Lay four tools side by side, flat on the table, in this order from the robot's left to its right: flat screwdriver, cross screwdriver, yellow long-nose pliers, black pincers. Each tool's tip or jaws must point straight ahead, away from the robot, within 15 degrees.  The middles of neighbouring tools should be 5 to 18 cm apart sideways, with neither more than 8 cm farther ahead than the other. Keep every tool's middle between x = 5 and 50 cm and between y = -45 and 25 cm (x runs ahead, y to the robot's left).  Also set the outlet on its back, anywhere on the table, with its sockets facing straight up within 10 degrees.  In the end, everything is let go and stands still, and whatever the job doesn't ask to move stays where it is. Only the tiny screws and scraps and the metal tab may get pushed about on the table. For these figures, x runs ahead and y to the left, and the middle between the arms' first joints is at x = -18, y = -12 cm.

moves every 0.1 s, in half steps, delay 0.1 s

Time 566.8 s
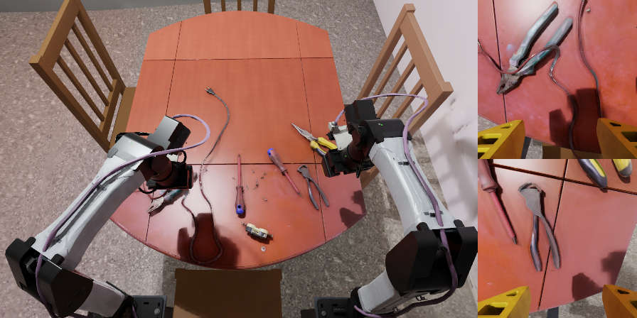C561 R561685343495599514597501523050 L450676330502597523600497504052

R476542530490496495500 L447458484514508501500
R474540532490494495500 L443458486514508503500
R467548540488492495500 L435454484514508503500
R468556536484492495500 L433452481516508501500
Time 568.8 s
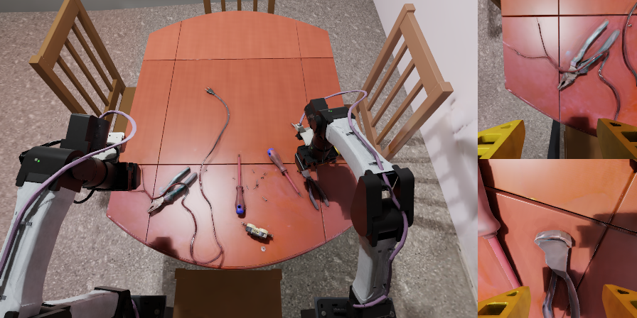C561 R550704356497600501595502532050 L424661327500594534600499503052

R503502490492498495500 L508478501512506497500
R501502490494500496500 L508482503510506497500
R501504490494500498500 L506486504508504497500
R500502494 L505494508506502498500
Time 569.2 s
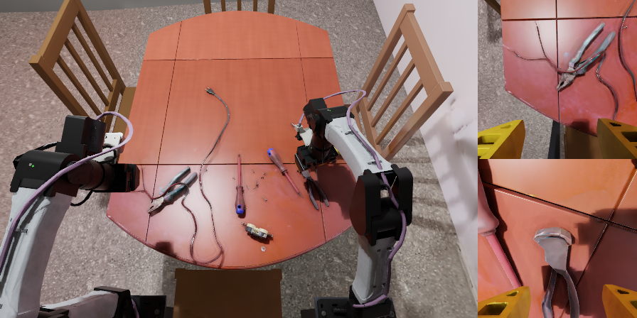C561 R550704355499600498595502533050 L425659326502593537600497500052

L503498508
L502498506
hold
hold
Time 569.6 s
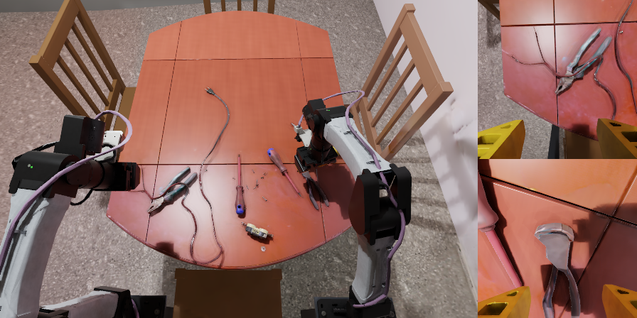C561 R550705354499600497594502533050 L425658327503592539600497500052

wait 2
R496522500502498500500
R488544497
R488560495
R486564497502496500500
R490552505
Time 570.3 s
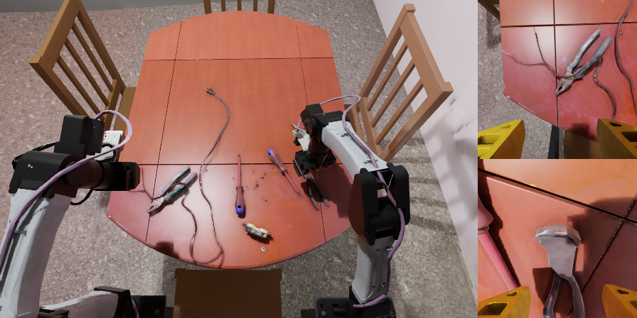C561 R549711352500600495594502534050 L425658327503592539600497500052

R493544510
R495534508
R496528506
R498524502
